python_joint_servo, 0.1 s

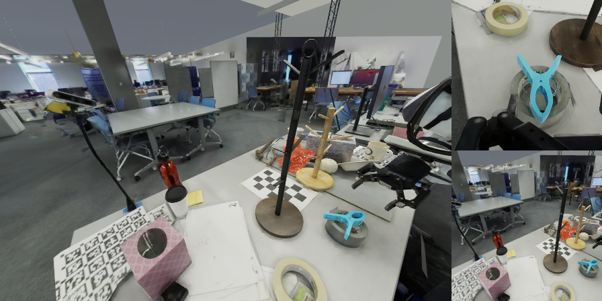R joints -14 31 -21 -123 72 111 26, 506 -124 127, 33 74 -59, 92 -39 2, 87. Camera 519 408 489, 70 -54 -46, -63 -77 -6
arm.servo_j([-0.245, 0.543, -0.359, -2.155, 1.253, 1.929, 0.449])
arm.gripper.move(0.087)

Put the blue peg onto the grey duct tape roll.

arm.servo_j([-0.248, 0.520, -0.367, -2.177, 1.232, 1.907, 0.470])
